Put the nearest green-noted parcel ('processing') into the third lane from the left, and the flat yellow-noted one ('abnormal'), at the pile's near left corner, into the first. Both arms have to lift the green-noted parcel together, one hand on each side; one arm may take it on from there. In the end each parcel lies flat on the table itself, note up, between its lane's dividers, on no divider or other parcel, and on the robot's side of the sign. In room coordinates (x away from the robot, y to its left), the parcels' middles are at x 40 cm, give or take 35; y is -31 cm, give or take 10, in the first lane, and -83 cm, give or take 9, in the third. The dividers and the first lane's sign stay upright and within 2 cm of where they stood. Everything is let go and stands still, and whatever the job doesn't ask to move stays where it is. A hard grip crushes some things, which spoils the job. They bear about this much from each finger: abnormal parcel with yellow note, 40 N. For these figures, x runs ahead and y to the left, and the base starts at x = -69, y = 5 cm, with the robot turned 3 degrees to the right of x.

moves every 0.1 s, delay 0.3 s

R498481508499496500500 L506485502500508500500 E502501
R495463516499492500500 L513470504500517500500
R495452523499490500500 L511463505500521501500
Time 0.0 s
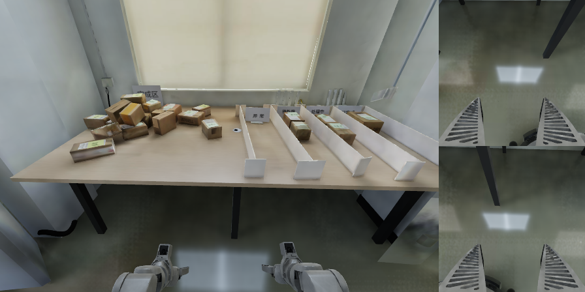C530 R562718351501587550600499499119e551613233 L447718349500587550600501499119e434613232 E500530

R496451522499490500500 L509463504500521501500
R496450523499490500500 L509461506500521501500
R495451523499490499500 L511461506500521501500
R496452524502489500500 L510461507501520501500
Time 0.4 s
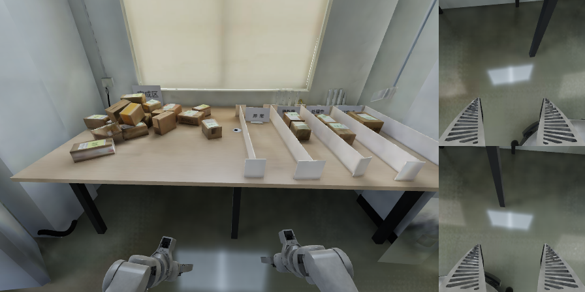C530 R560705356496588548600499510119e556614237 L453707351512587549597500477119e425611235 E500530

R498469515499494500500 L503476505501512501500
R501469513496495498500e577479544 L504476505500512501500
R503460516495494496500e582468559 L514469503499517500500
R506444524495492496500e581457569 L513460509501521501500
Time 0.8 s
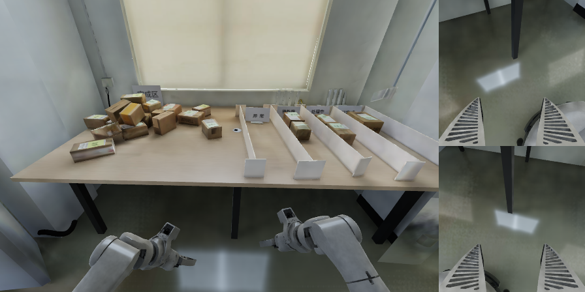C530 R556687364487587548597501524119e570613248 L458692353524586544587501450119e409603244 E500530

R508433529495492496500e574449576 L513457511501521501500
R511425535496493496500e564442579 L515454514502521500500
R516439530497496496500e551449560 L508469513502512500500
R517439534499497496500e534452557 L511467514502512501500
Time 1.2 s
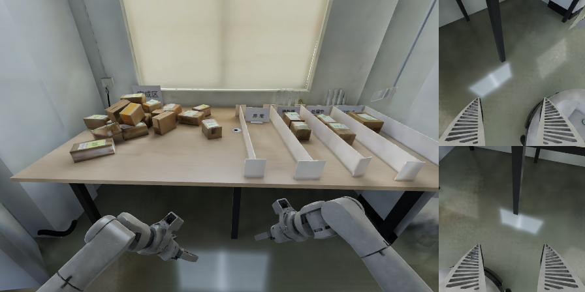C530 R551680367484589543595503531119e584608259 L465682353534587535573499432119e400596253 E500530

R514440539500498496500e520454553 L522459511500518500500
R503445538500498497500 L524446520502519500500
R498448536 L525443526503518500500
R494449535500499499500 L528442526503517499500
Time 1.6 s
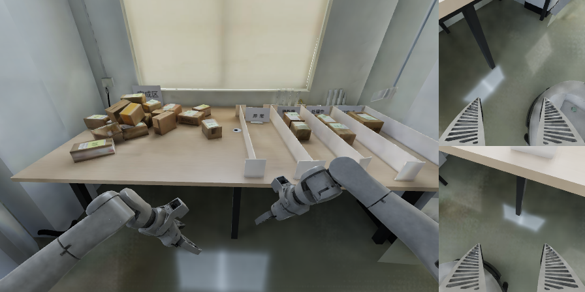C530 R551662375483591537593502538119e598593279 L472669355542587526556498417119e395585266 E500530

R492451533e498454540 L528442529503516499500
R494446537500500499500 L529443528503516500500e511455548
R493445537 L531441529503516500500e515452547
R490446535501499499500 L530438530503516499500
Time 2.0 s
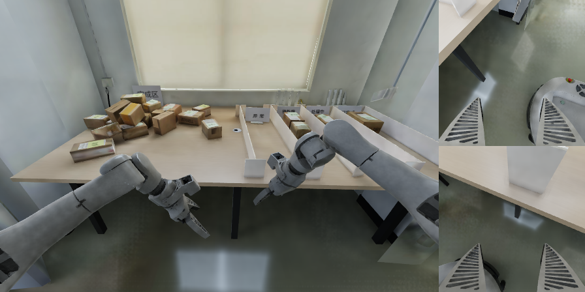C530 R549644387484593533591501541119e598576297 L484648362549586513530497405119e396570286 E500530

R489449532500498499500e487440531 L533439527503516498500
R489444534500499500500 L533442526503516499500
R490440539501500500500 L534444524503516499500e532442535
R493460525 L522461517502510499500e520457520
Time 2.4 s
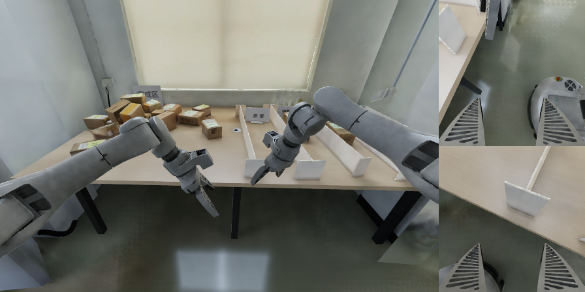C530 R546628397486594529591501542119e593558310 L497628370551586502508498400119e403554303 E500530

R496475513 L507475515504503499500
R500495502 L502494502
hold
hold
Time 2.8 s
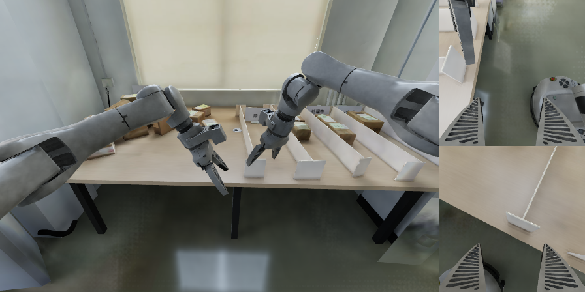C530 R543613407485594530591501541119e588542317 L505614376551586497494500400119e411541312 E500530

hold
B505502500
B509505500
B513507500
B517509499
B519510499
B520511499
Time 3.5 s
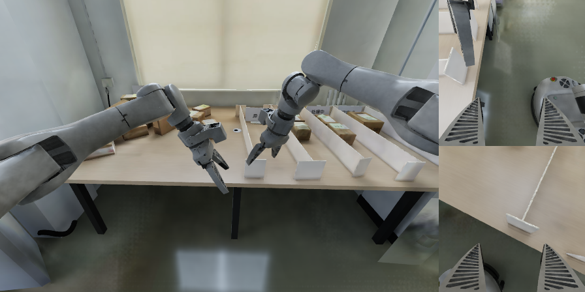C530 R543613407485594530591501542119e588541317 L505614376551586497493500400119e411540312 E500530

B520511499
B520511499
B520511499
B519511498
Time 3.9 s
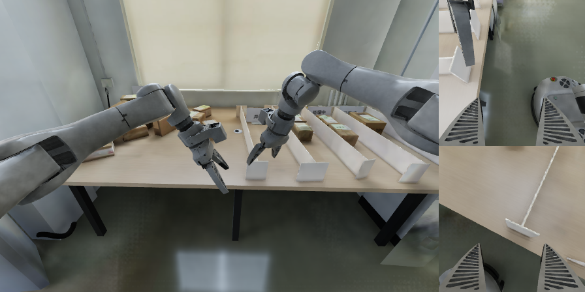C530 R543613407486594530591501542119e588541317 L505614376551586497493500400119e411540312 E500530

B519511498
B519512499
B520512499
B520512499
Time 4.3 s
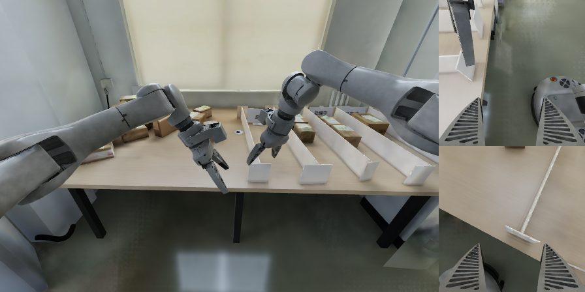C530 R543613407486594530591501542119e588541317 L505614376552586497493500400119e411540312 E500530

B520512499
B520511499
B520511498
B520511498
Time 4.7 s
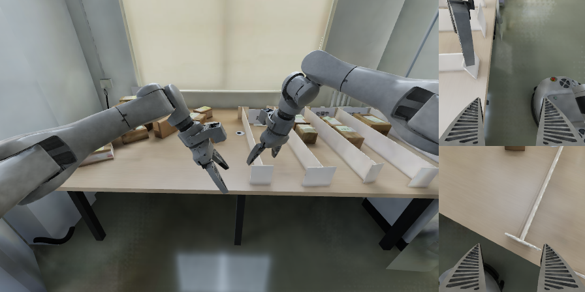C530 R543613407486594530591501542119e588541317 L505614376552586497493500400119e411540312 E500530

B520511498
B520511499
B520511499
B520511499
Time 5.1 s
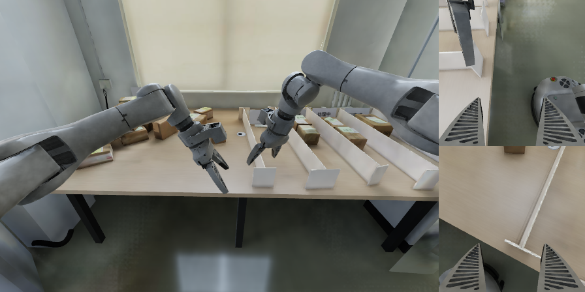C530 R543613407486594530591501542119e588541317 L505614376552586497493500400119e411540312 E500530

B519512499
B519512499
B519512498
B520511498
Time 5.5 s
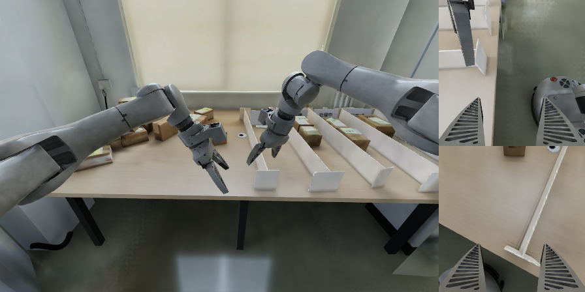C530 R543613407486594530591501542119e588541317 L505614376552586497493500400119e411540312 E500530

B520511499
B520511499
B520511499
B520511499
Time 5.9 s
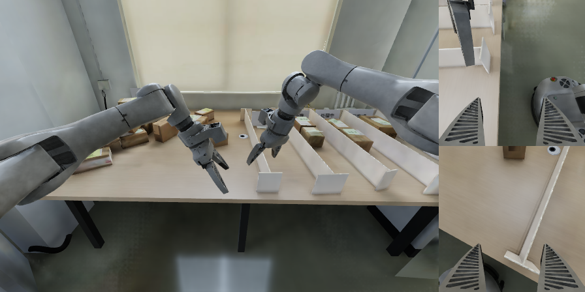C530 R543613407486594530591501542119e588541317 L505614376552586497493500400119e411540312 E500530

B520512498
B519512498
B519512499
B519511499
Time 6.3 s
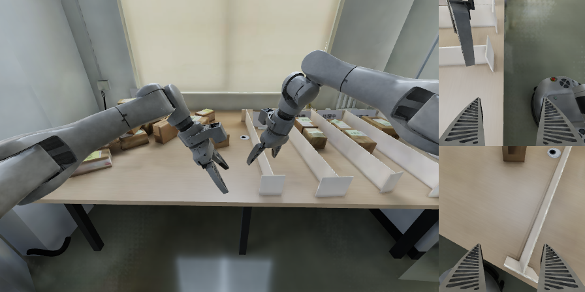C530 R543613407486594530591501542119e588541317 L505614376552586497493500400119e411540312 E500530

B520511499
B520511498
B520511498
B520512499
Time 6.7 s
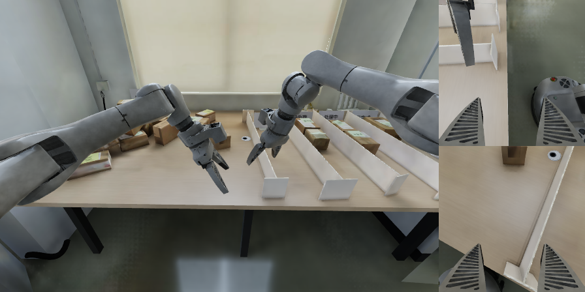C530 R543613407486594530591501542119e588541317 L505614376552586497493500400119e411540312 E500530

B520512499
B520512499
B520511499
B520511498
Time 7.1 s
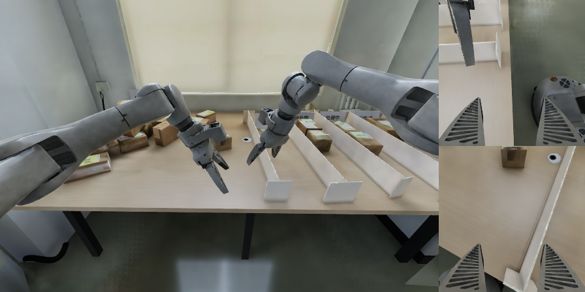C530 R543613407486594530591501542119e588541317 L505614376552586497493500400119e411540312 E500530

B519511498
B519511498
B519511499
B519511499
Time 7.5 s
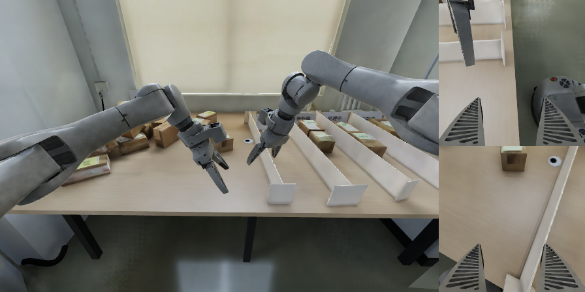C530 R543613407486594530591501542119e588541317 L505614376552586497493500400119e411540312 E500530

B520512499
B520512499
B520512499
B520512498
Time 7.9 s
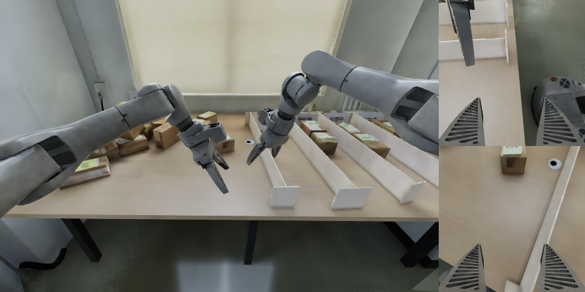C530 R543613407486594530591501542119e588541317 L505614376552586497493500400119e411540312 E500530

B520511498
B520511498
B520511499
B519511499
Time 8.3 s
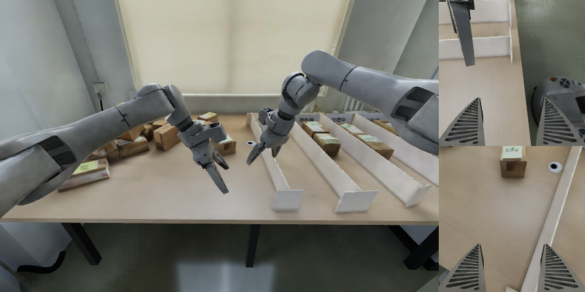C530 R543613407486594530591501542119e588541317 L505614376552586497493500400119e411540312 E500530

B519511499
B519511499
B519511499
B520512498
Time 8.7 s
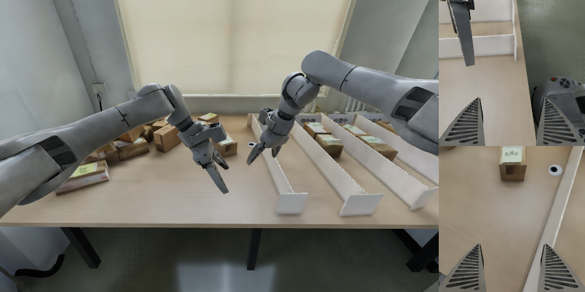C530 R543613407486594530591501542119e588541317 L505614376552586497493500400119e411540312 E500530

B520512498
B520512498
B520512499
B520511499
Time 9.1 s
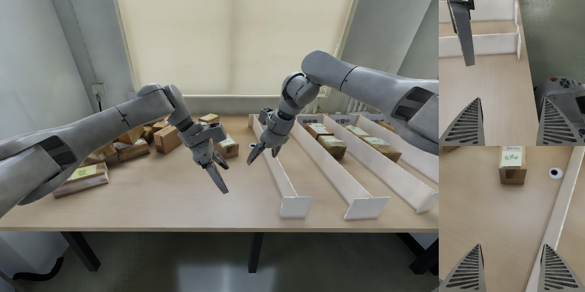C530 R543613407486594530591501542119e588541317 L505614376552586497493500400119e411540312 E500530

B520511499
B520511499
B520511499
B519511498
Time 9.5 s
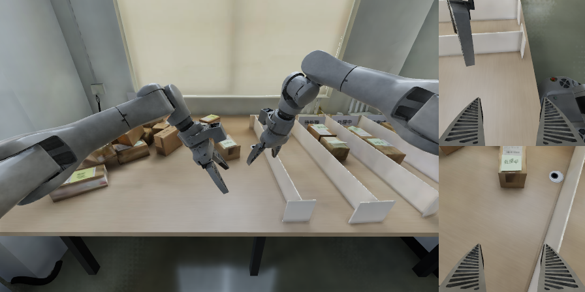C530 R543613407486594530591501542119e588541317 L505614376552586497493500400119e411540312 E500530

B519512498
B519512499
B519512499
B520511499
